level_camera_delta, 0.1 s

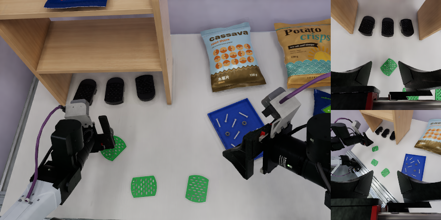R 115 569 209, -66 43 61, 75 29 60, 76. L -266 754 328, 3 53 84, 100 -9 3, 83. Camera 852, -7 88 46, 100 8 0

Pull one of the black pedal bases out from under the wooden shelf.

R464501500506482495499 L506488530510500502499
